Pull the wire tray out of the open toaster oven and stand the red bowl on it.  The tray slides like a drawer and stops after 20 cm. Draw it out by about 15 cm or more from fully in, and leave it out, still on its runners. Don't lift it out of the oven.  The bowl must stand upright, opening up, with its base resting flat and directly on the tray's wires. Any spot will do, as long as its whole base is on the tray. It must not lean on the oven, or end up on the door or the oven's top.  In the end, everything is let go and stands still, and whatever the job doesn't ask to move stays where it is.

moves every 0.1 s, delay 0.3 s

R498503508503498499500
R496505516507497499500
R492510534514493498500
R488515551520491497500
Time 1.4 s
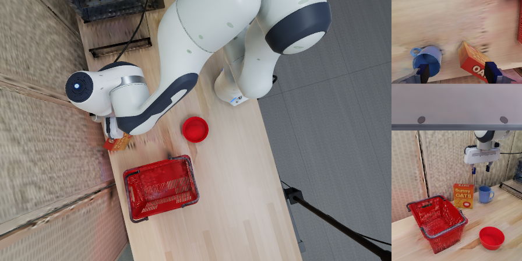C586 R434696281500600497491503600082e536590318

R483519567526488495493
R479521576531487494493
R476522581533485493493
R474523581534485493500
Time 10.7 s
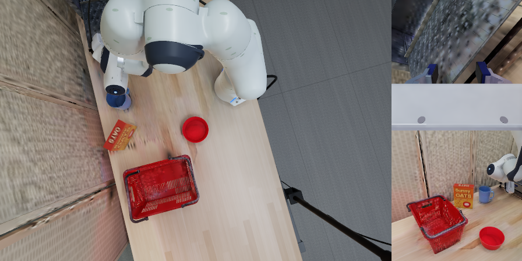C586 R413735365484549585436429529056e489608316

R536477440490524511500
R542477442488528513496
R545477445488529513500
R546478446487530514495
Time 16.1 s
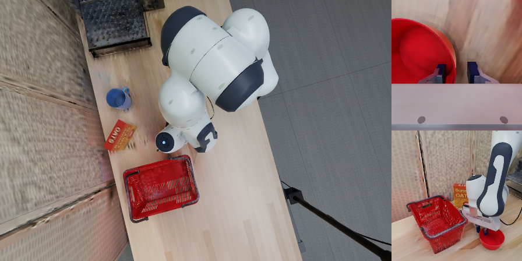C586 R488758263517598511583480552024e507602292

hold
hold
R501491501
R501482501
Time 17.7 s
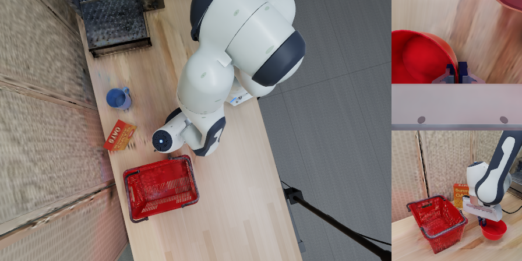C586 R488743263518598510583480552004e522594302

hold
hold
hold
R493495508
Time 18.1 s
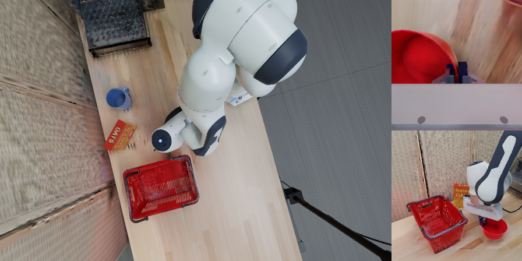C586 R488743263518598510583479552004e523593303

R487489516
R474478532
R463469545
R456462555
R453458560
R453459562
R453460562501498502497
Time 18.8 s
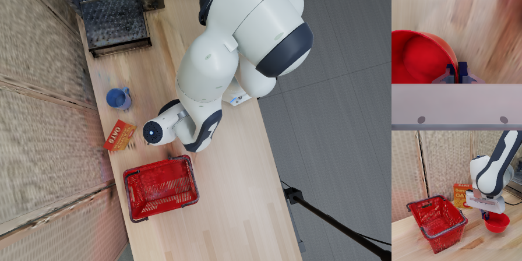C586 R481738271520598509583478551004e527592308

R450467563
R448472565
R444482567
R442490570
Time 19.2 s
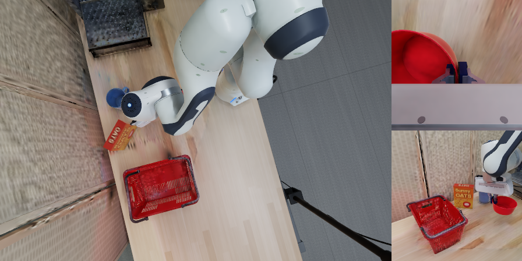C586 R468726289519598508584479551004e535590316

R440497571
R438504572503499499497
R436508573503499498497
R435511574504498498497
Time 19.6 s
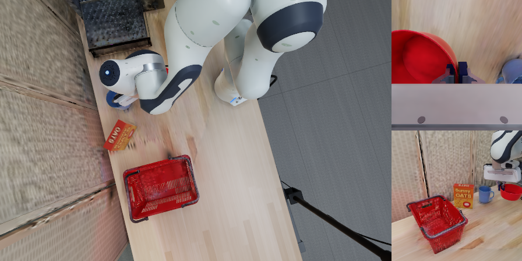C586 R454718308517598507584482551004e535590320

R434512575504498497497
R434513575505498497497
R433513575504498497497
R433513575504498497497
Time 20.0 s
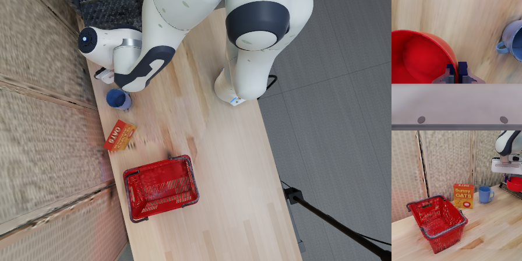C586 R438716328516599506584484551004e524592321

R432513575503499497497
R432514574502499497497
R435517569502499497497
R438520565502499498497
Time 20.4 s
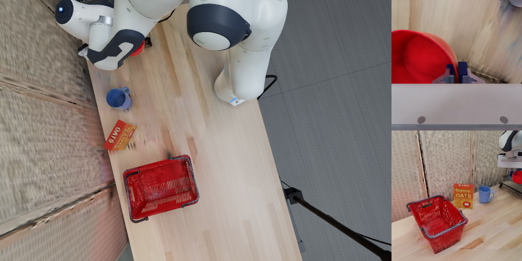C586 R422716349516598508584482552004e510596323

R451530549502499498497
R462540535502499498497
R475542520502500497497
R482540510502500498497
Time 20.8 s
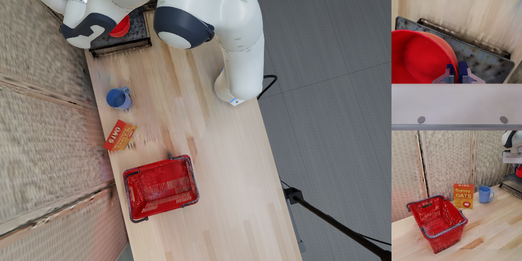C586 R406716369516598508584482552004e496604327

R486530505
R488521504
R489514504
R490511504
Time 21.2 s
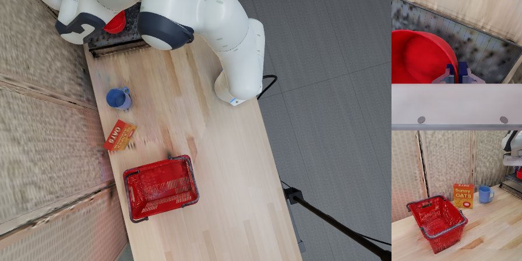C586 R401724375518598508583480551004e487610329

R491511503
R494510503
R497507502
R499503501
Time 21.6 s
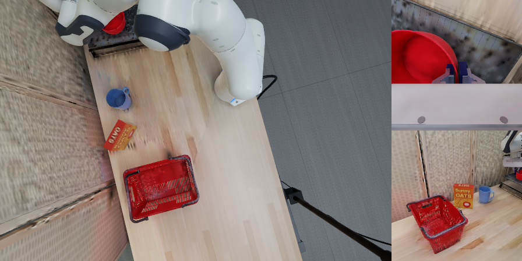C586 R400727375518598509583480552004e485612329

hold
hold
R502499500
R502499500
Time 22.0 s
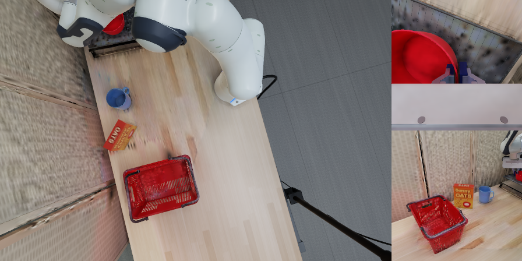C586 R398729376518598510583480552004e483614330

R502499499
R501499499
R501499499
R501499499
R502499499
hold
R502499499500500499531
R502499499500500499531
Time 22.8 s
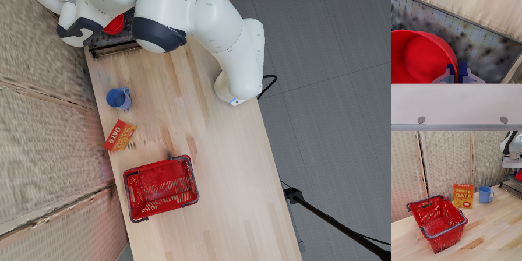C586 R398729376518598510583480552004e483614329

R502500499500500499522
R502500499500500499505
R502500500
hold
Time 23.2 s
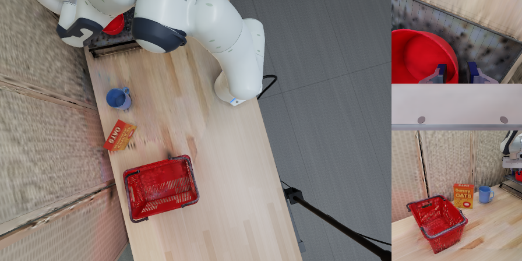C586 R398729376518598510583480552031e483614329

hold
R499487498
R497474497
R493454495
R490436494
R490435495
R491442496
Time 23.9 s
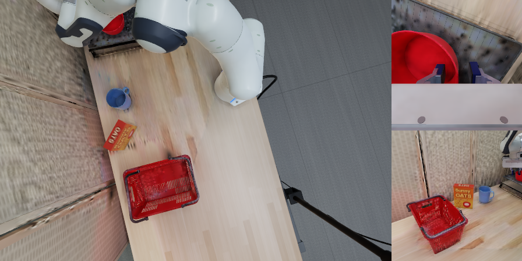C586 R398727375518598510583479552034e484613329

R495463499
R498482502
R500495504
R500500504
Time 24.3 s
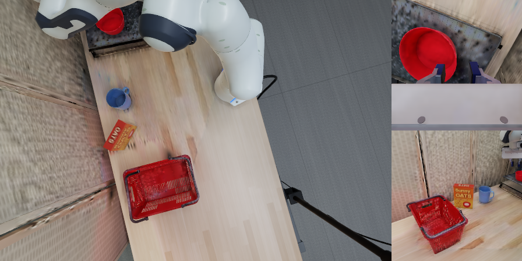C586 R395708372517598508584481552034e489609328

R499500504
R499500504
R499500504
R498500503
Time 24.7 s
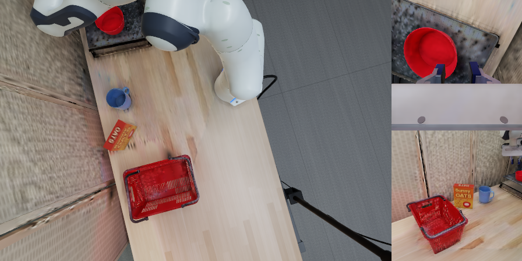C586 R395707372517598508584481552034e490608328

R497500502
R497500501
R497500500
hold
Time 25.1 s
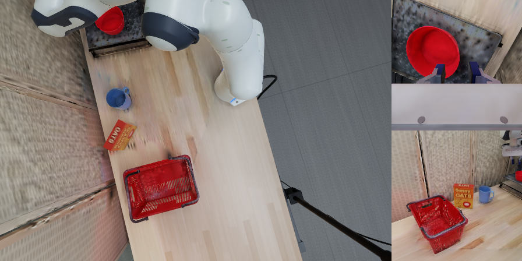C586 R395707373518598510583479552034e490608328

hold
hold
hold
hold
